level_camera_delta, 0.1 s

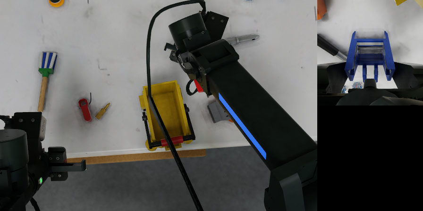R 109 702 294, 18 87 46, -93 0 36, 65. L -211 608 53, -1 91 42, -100 0 -2, 26. Camera 759, 0 97 24, 100 0 0

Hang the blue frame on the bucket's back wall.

R500500500500500500459 L500500500500500500501
